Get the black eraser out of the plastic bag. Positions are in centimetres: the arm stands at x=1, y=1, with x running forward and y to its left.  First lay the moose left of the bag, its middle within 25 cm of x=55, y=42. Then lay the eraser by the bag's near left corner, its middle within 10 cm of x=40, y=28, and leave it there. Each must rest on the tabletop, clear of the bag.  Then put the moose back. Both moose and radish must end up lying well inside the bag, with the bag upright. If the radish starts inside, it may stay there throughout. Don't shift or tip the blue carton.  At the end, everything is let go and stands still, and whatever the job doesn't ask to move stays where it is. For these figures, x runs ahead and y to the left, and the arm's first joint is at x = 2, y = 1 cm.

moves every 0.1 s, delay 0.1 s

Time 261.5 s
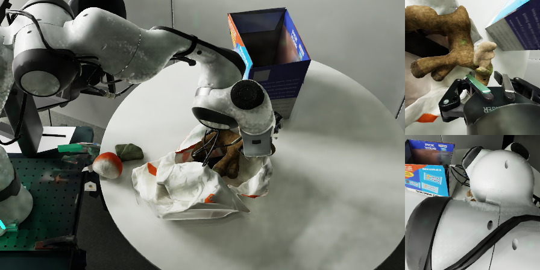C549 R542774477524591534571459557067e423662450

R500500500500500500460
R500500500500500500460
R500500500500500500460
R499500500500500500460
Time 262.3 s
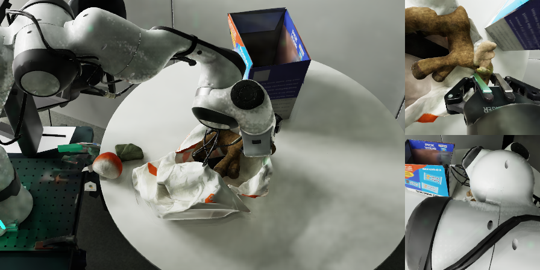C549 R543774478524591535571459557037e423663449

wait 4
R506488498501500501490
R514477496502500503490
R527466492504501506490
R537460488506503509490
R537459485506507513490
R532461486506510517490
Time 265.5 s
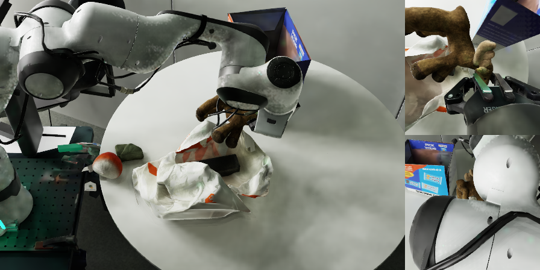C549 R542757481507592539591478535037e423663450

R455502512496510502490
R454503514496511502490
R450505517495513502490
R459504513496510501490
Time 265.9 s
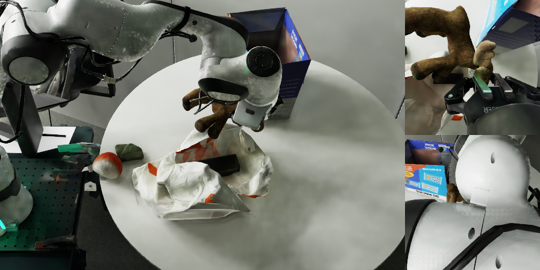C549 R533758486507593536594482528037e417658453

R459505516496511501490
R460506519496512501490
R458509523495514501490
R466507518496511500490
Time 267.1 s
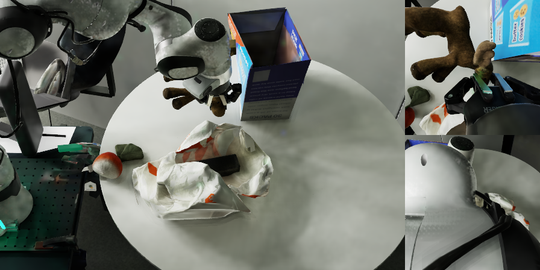C549 R510769511510597523599491494037e406651462

R482515525498511498490
R485519525498512498490
R487523527498513498490
R489521524498511498490
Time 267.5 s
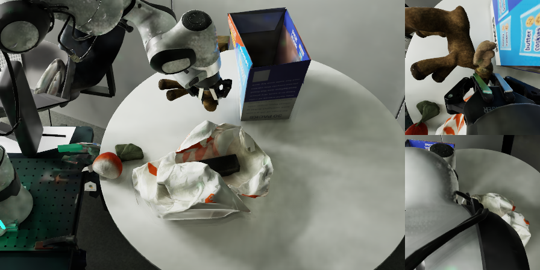C549 R506773520512598518598491482037e405651466

R492522519499508498490
R495521512500506497490
R497520508500505497490
R498519506500504497490
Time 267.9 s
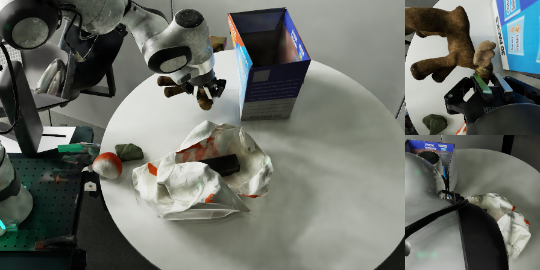C549 R503779526514598515596490474037e407653470

R497516505500503498490
R497512505
R497510505
R498508505501501497490
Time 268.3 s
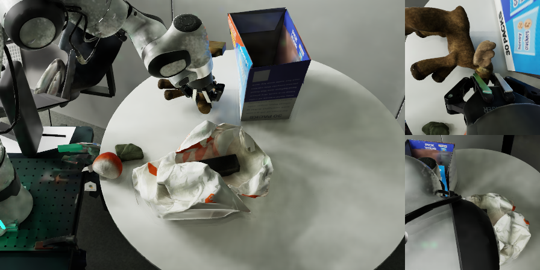C549 R502784527514598514595490471037e409655472

R499508505501502497490
R498509505501502497490
R498506504
R498504503
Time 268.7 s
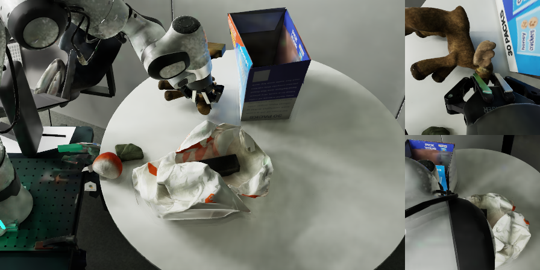C549 R502787529515598514595490469037e410656473

R499501502
hold
hold
R499500501500499498522
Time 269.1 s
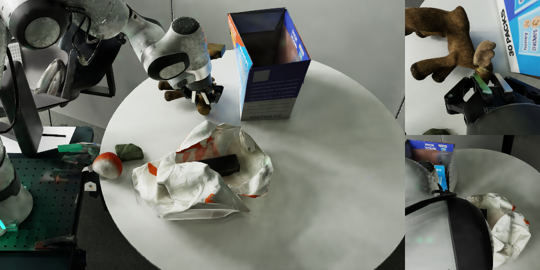C549 R502787529516598514594489469037e410657474

R498500500500500499522
R497501500500500499522
R497501499500500499514
R498500498500500500505
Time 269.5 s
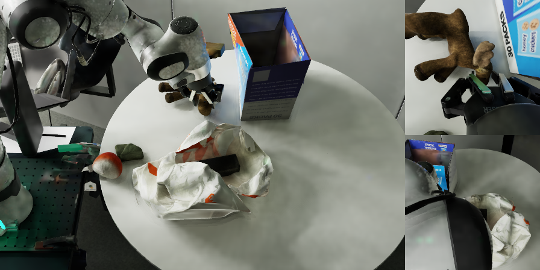C549 R502787530517598514594488469057e410657474

R498500498
R499498498
R499498499
R499498499
R499498500
R499498500
R499498500
hold
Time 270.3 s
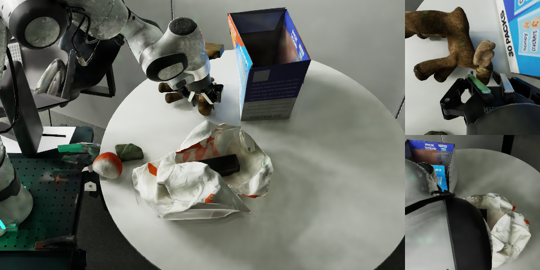C549 R502788529517598514594488469059e410657474

hold
hold
R498500499
hold
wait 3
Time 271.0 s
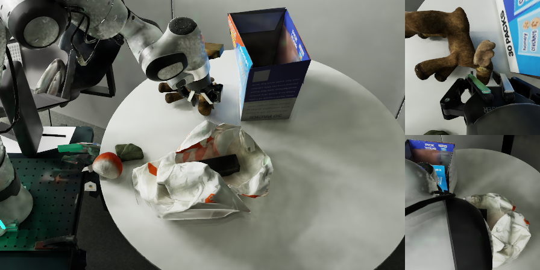C549 R502787529517598514594488469059e409656474

hold
hold
R498486497500498500510
R496471493499497500510
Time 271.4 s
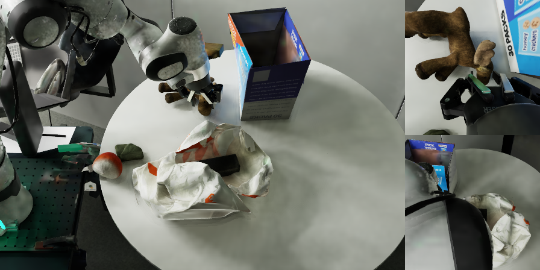C549 R502787529517598514594488469060e409656473

R496460485498489500507
R497454477496482500500
R498461471495477500500
R500469470494475500500
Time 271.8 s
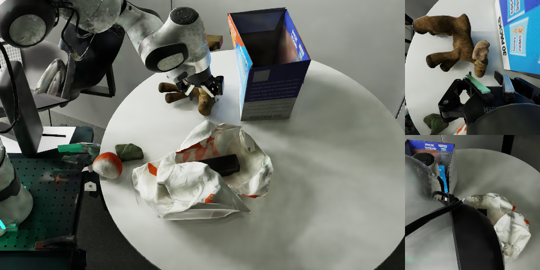C549 R501775524514598513598488481068e404651469

R501479472494473501500
R502486475494472501500
R505489477494472501500
R508489478495472501500
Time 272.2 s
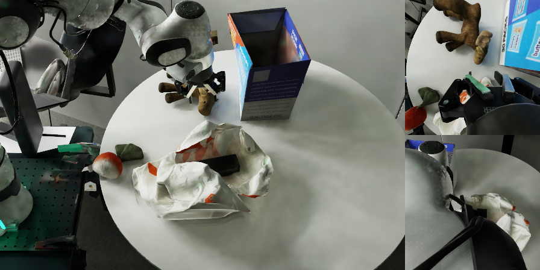C549 R500769516510599511599490504068e400648465

R510490478495472501500
R512490478495472501500
R513491478496472501500
R514492479496471501500
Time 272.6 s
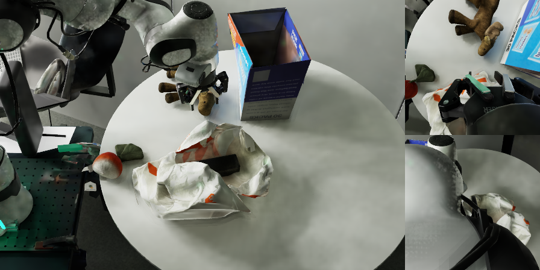C549 R501766508505600508595492530068e400648462

R514493479496471501500
R515495479496471501500
R515497480497471501500
R516499480497471502500
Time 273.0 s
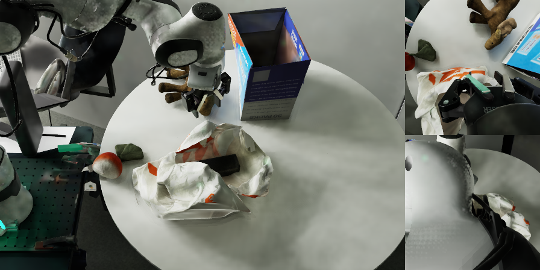C549 R503763499501600505581496558068e401648460

R518501480498471502500
R520504480498472502500
R521507480498472502500
R522509480498471502500
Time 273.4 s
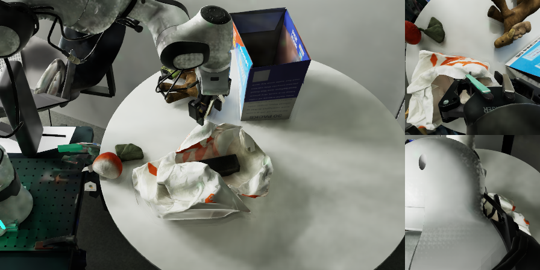C549 R504762492498600504566498575068e402648459

R522511481499471502500
R522511481499471502500
R522512481499471503500
R522513481499471503500
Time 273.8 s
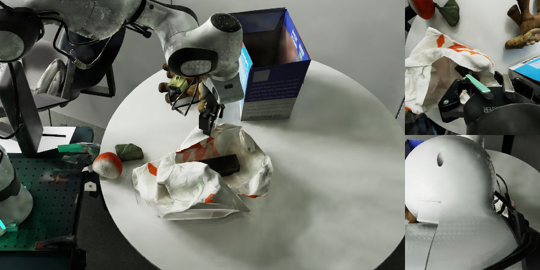C549 R507764485495600502543500590068e405650458

R522515481500471503500
R522516481500471503500
R521518482500471503500
R520519483500473503500
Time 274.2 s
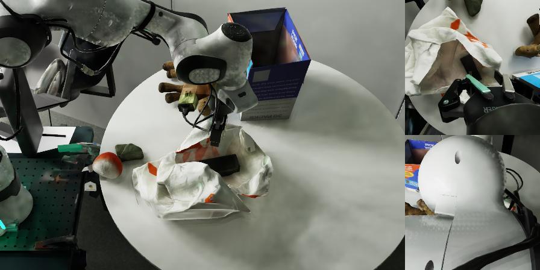C549 R509766478491600500517501599068e409652456

R518516489500479502500
R517517493501484501500
R515516496500487501500
R514516497500489500500
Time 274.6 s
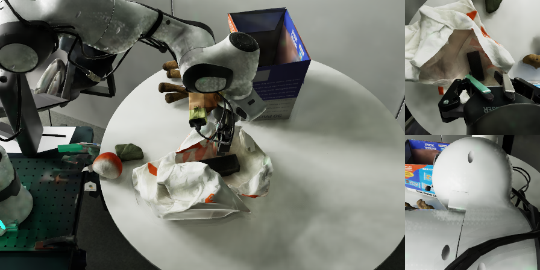C549 R511770474489599499498501600068e412654455

R514516497500490500500
R514515497500491500500
R514515497500491500500
R515515497500491499500
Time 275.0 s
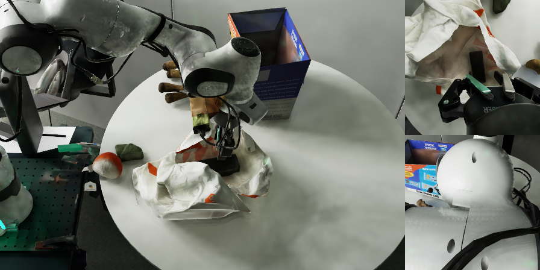C549 R511773472487599498490500600068e414655455

R515514498500492499500
R515511500500494499500
R515509501501496498500
R515508502501497498500
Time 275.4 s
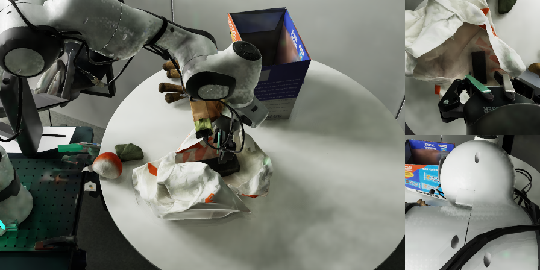C549 R511774471486599498486500599068e415656455

R515507501500497498500
R515507502500497498500
R514507502500498498500
R510506501
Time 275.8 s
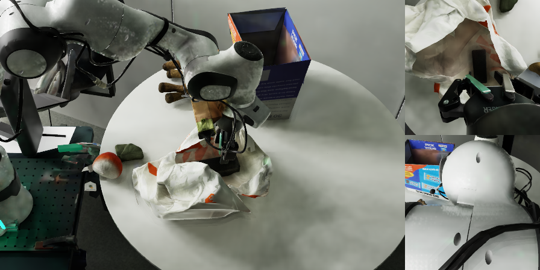C549 R513775471487599498484500599068e416656455

R506504500
R503501500
hold
R499498500
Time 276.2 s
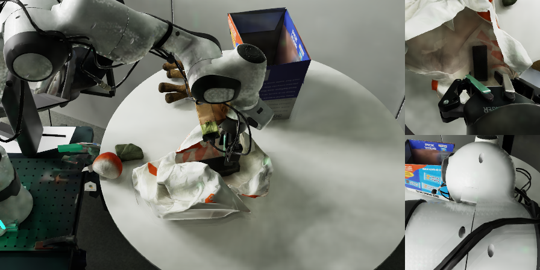C549 R515777472488599498483500599068e418658455

R498498500
R497499499
R497499499
R497499499
R497499499
R497499499
R497499499
R497511498500498501500
R497520497
R498526497501497501500
R499529498501497500500
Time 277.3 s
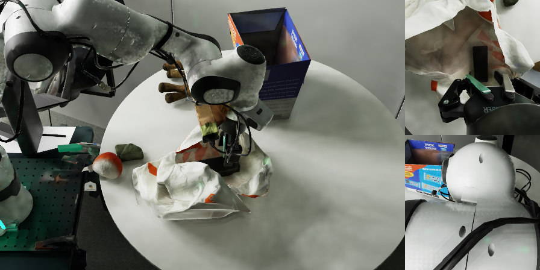C549 R514778471488599497482500598068e418658455

R499527499
R499523500
R499519501
R500516501500498500500
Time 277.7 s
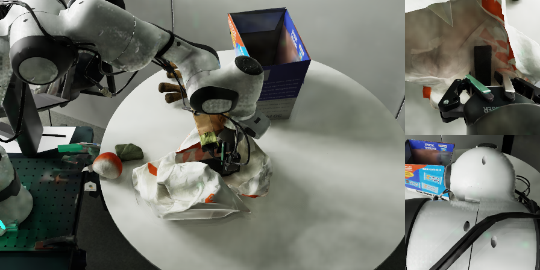C549 R514785471487599498481500598068e420660455

R500514501
R500514502
R500514502
R500513502
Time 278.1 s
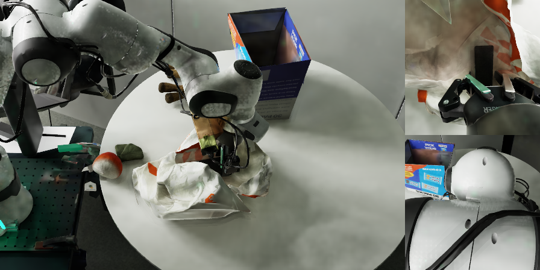C549 R513788471487599497480500598068e421661455

R500510502
R501507502
R501505501
R502505501
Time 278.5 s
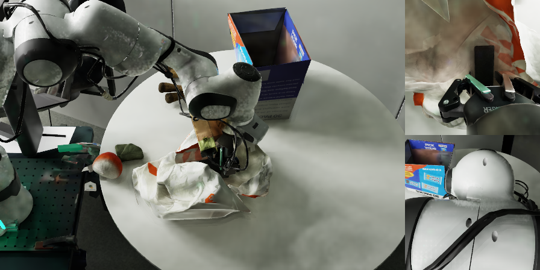C549 R513790471487599497479500598068e422662455

R502505501
R501505501
R501504501
R501502501
hold
